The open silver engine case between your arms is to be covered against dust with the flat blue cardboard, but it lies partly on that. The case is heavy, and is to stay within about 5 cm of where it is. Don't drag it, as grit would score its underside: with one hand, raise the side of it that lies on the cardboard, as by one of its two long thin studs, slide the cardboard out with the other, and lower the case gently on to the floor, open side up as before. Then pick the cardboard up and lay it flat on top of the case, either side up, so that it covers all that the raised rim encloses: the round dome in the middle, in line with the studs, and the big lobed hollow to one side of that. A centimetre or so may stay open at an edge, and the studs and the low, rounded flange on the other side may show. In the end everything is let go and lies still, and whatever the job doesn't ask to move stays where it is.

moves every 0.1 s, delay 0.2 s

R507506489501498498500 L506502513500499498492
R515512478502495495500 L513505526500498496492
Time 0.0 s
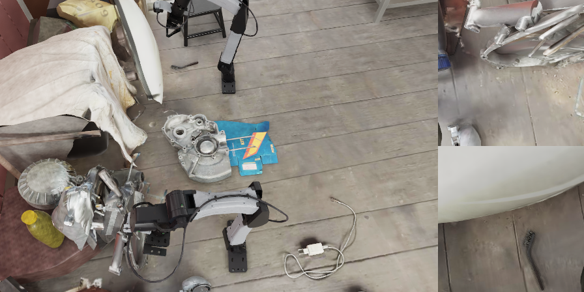C559 R440753558450586498496500600098 L445756321454589500499500600098

R529521462502494493500 L524508545501496495489
R540525454503495493500 L533507555501493496493
R549528450503497494500 L539508560501490497489
R552529452503499494500 L539510559500487497492
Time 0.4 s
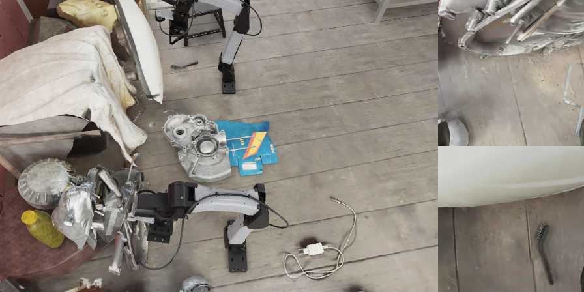C559 R445759548456589494487500599098 L449759333460592502504500600086

R553530456503502494500 L539513557500485496489
R553531458504504494500 L537515556500483497492
R553530461504506494500 L536517555501481497489
R553529462503507495500 L535520556501481497492
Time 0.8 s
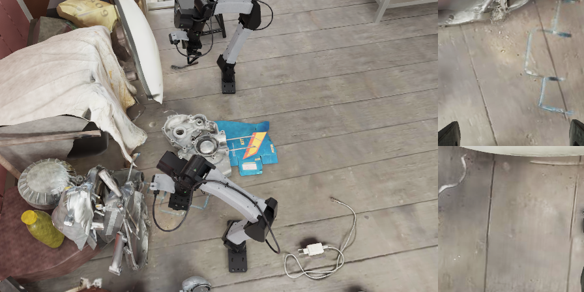C559 R465769528465593491471498596098 L464763357467594501508501600071

R553528463502508496500 L537522556501481497489
R554529462502508496500 L539522557501482497492
R556529463502508495500 L540523557501483497489
R557529462502507495500 L540522559503484497492
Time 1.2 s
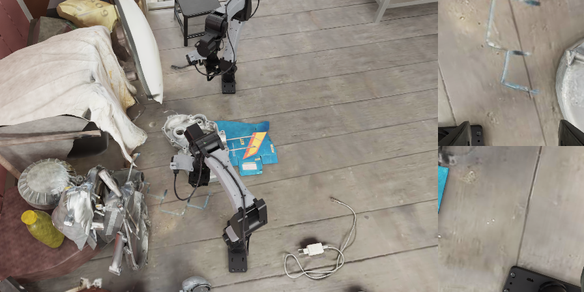C559 R488779511475596492461498592098 L480772381474596497501503600055

R559530462502506495500 L540520562505486497489
R562529463502505494500 L542519564507487496492
R565530465502503493500 L545522563506488495489
R567528464502502492500 L547524563505489494492
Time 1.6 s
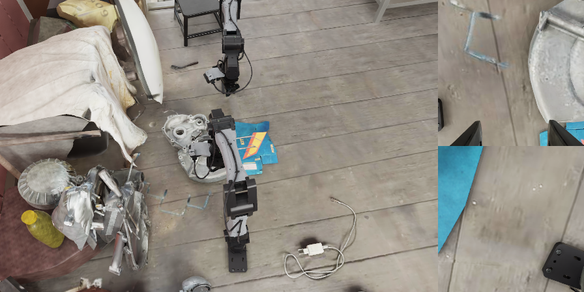C559 R506788498480598496457495590098 L493781397477597492494507600042

R569525464501501491500 L549527561505490493495
R571524462500500491500 L549530561505491493500
R571527466500499491500 L548534556505491493500
R571530468501498491500 L547537554504491492500
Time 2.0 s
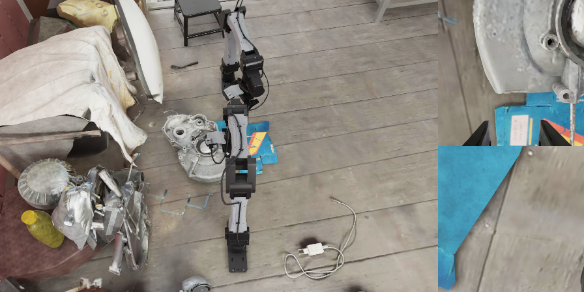C559 R528800486487599499453495588098 L508792417483598492488506599033

R557530477502498491500 L539535542503492493500
R545530483502498492500 L531532534503493493500
R527526491501499494500 L521525522503495495500
R517523494500500496500 L514519516503496497500
